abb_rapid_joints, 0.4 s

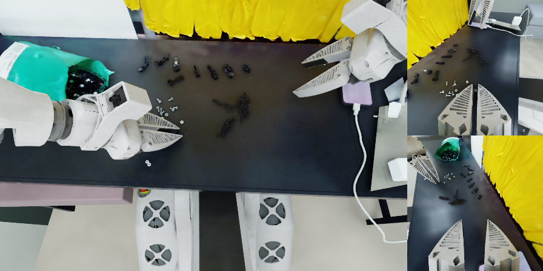R joints -40 -60 -48 -100 20 -47 61, 554 -196 70, 19 46 -87, 92 -38 0, 69. L joints 40 74 69 -121 -47 34 -27, 451 93 17, 22 -58 -78, -94 -34 0, 11. Camera 236 29 549, 37 0 -93, -3 -100 -1
T_ROB_R: MoveAbsJ [-40.1,-60.4,-47.6,-100.2,20.4,-46.5,60.6], vmax, fine, tool0;
T_ROB_R: g_MoveTo 69.3;
T_ROB_L: MoveAbsJ [39.8,74.3,68.9,-121.2,-46.7,34.1,-26.6], vmax, fine, tool0;
T_ROB_L: g_MoveTo 11.4;

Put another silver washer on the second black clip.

T_ROB_R: g_MoveTo 69.0;
T_ROB_L: MoveAbsJ [39.3,73.8,68.8,-121.5,-46.7,35.5,-26.5], vmax, fine, tool0;
T_ROB_L: g_MoveTo 2.2;
